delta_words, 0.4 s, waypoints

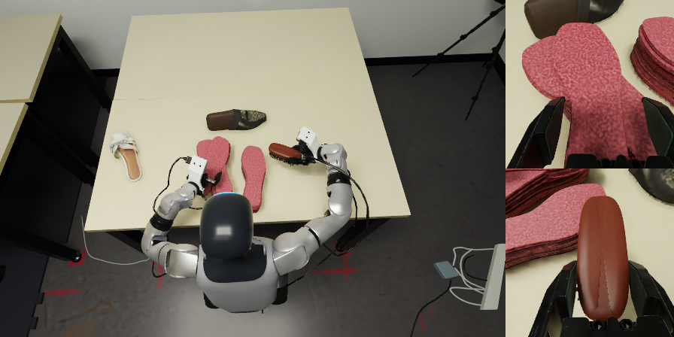R 123 891 513, -74 58 34, 42 1 91, 43. L -159 926 473, 36 48 80, 91 2 -42, 69. Camera 1031, -1 89 46, 100 1 0

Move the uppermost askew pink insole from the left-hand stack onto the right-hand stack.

R close 43 L left 6 up 3 away 3 ccw 1 open 1
